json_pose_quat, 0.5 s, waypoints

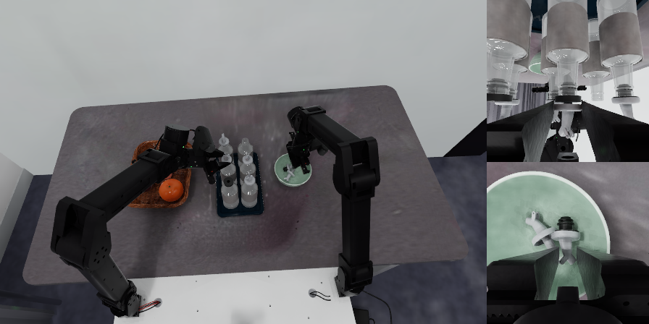R 409 -228 35, -7 9 -99, 100 7 -7, 20. L 370 12 169, 23 -81 -55, 96 27 1, 32. Camera -93 -15 920, 51 -3 -86, -9 -100 -1
{"right": {"position": [0.409, -0.228, 0.035], "rotation": [0.056, -0.680, -0.731, -0.008], "gripper": 0.020}, "left": {"position": [0.370, 0.012, 0.169], "rotation": [0.382, 0.531, 0.700, -0.286], "gripper": 0.032}}

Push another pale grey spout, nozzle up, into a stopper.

{"right": {"position": [0.409, -0.226, 0.032], "rotation": [0.059, -0.679, -0.731, -0.012], "gripper": 0.016}, "left": {"position": [0.370, 0.012, 0.157], "rotation": [0.379, 0.531, 0.701, -0.286], "gripper": 0.000}}
